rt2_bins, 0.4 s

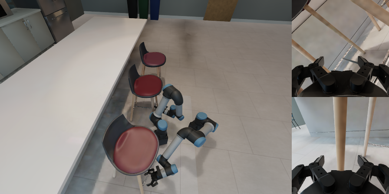R -480 569 292, -2 96 -28, 99 -2 -15, 85. L 388 214 241, 72 70 3, 47 -45 -76, 85. Camera -834 661 1746, 68 -17 -71, -25 -97 0

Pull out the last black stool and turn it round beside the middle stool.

0 128 154 122 128 128 127 1 129 128 128 128 128 128 0
